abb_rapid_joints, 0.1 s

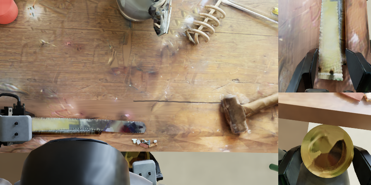R joints 51 -11 23 -8 -5 -14 -3, 31 -125 -55, 69 10 -72, 13 -99 0, 60. L joints -24 96 -67 -32 -27 -3 -22, 107 124 13, 1 -63 -77, -100 -3 1, 39. Camera 147 7 853, 5 -14 -99, 3 -99 15
T_ROB_R: MoveAbsJ [50.8,-11.5,22.9,-8.3,-4.6,-13.5,-3.0], vmax, fine, tool0;
T_ROB_R: g_MoveTo 60.5;
T_ROB_L: MoveAbsJ [-23.9,96.4,-67.0,-32.0,-26.5,-3.3,-22.3], vmax, fine, tool0;
T_ROB_L: g_MoveTo 38.6;

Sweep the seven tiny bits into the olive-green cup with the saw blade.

T_ROB_R: g_MoveTo 46.1;
T_ROB_L: MoveAbsJ [-22.9,98.1,-67.4,-30.2,-25.7,-6.5,-22.5], vmax, fine, tool0;
T_ROB_L: g_MoveTo 35.6;
